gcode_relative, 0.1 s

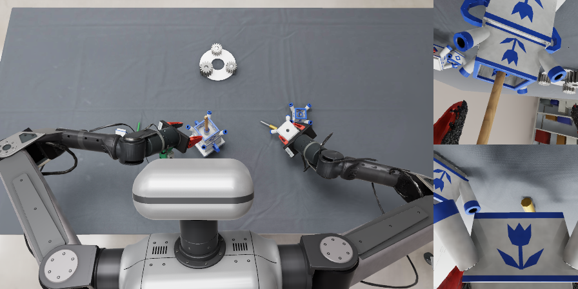R 415 -283 78, 66 29 -70, -61 75 -26, 55. L 387 41 182, 45 -56 -69, 61 76 -22, 75. Camera 30 -19 1142, 31 -2 -95, -3 -100 1

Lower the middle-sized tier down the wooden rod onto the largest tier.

T1 G91 G1 X-1.6 Y-0.3 Z0.1 A-0.4 B-0.2 C0.4 S13.8
T2 G91 G1 X0.0 Y2.8 Z0.5 A-0.5 B0.3 C0.7 S75.1
